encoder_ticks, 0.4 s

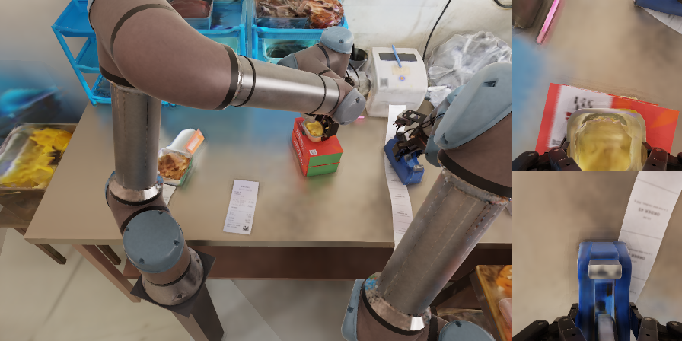R joints 82 -68 116 -149 -81 -36, 591 -207 47, 22 13 -97, -50 87 1, 58. L joints 53 -73 104 -121 -90 -170, 529 74 120, 0 0 -100, -73 -69 0, 73. Camera -200 -1 852, 56 22 -80, 36 -93 -1
2982,1275,3367,351,1126,1637,58,2648,1219,3229,667,1023,119,73

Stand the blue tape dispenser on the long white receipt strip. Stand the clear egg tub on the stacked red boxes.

2982,1222,3345,425,1126,1636,85,2651,1172,3193,750,1023,121,88
